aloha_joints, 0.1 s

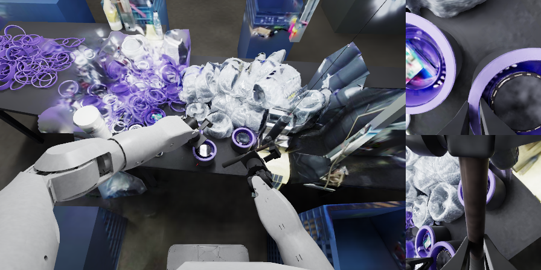R joints 13 -12 19 102 -66 1 -43, 506 -152 213, 76 -9 -64, -55 -60 -57, 14. L joints 50 25 -90 -60 61 45 2, 613 74 108, 17 -15 -97, -71 -71 -1, 11. Torso joints -86. Base. Head 0 60. Camera 160 59 977, 50 -1 -87, 1 -100 2
[0.880, 0.437, -1.577, -1.051, 1.056, 0.788, 0.043, 0.12, 0.229, -0.214, 0.339, 1.779, -1.155, 0.014, -0.751, 0.15, -0.086, 0.000, 0.000, 0.000, 0.000, 1.053]

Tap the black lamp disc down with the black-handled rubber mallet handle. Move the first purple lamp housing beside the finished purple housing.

[0.893, 0.409, -1.571, -1.035, 1.058, 0.795, 0.052, 0.00, 0.244, -0.197, 0.262, 1.785, -1.173, -0.045, -0.771, 0.00, -0.086, 0.000, 0.000, 0.000, 0.000, 1.054]
